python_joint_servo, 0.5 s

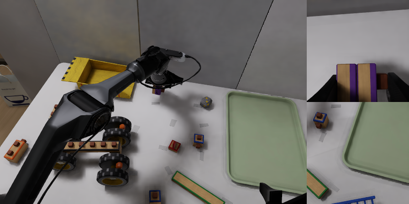R joints 21 35 -27 -6 40 6, 195 -243 216, 68 22 -70, 31 -95 -1, 99. L joints -25 147 -132 14 55 -28, 564 97 64, 45 1 -89, -3 -100 -3, 42. Camera -20 -9 693, 61 14 -78, 22 -97 0
right.servo_j([0.370, 0.614, -0.470, -0.098, 0.702, 0.104])
right.gripper.move(0.099)
left.servo_j([-0.430, 2.570, -2.298, 0.242, 0.955, -0.489])
left.gripper.move(0.042)

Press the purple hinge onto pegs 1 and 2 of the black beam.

right.gripper.move(0.100)
left.servo_j([-0.367, 2.488, -2.218, -0.004, 0.935, 0.060])
left.gripper.move(0.000)
